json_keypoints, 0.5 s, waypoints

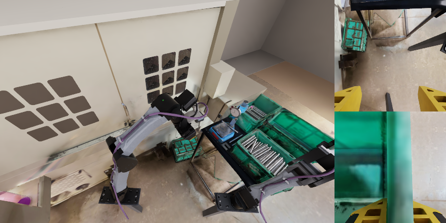R 235 -800 158, 35 -49 -80, -82 -57 -1, 10. L 237 -31 315, 12 -44 -89, -89 -44 10, 54. Camera -123 56 858, 66 3 -75, 5 -100 1
{"right": {"points": [192.7, -740.8, 253.9, 247.1, -791.2, 158.3, 222.4, -808.4, 158.1]}, "left": {"points": [222.4, 22.2, 421.5, 204.1, -47.5, 318.6, 270.2, -14.5, 311.3]}}

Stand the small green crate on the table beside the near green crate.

{"right": {"points": [194.6, -749.1, 205.5, 232.0, -800.1, 103.0, 215.0, -810.6, 104.0]}, "left": {"points": [222.5, 22.1, 421.4, 203.7, -47.7, 318.6, 270.4, -14.3, 311.1]}}
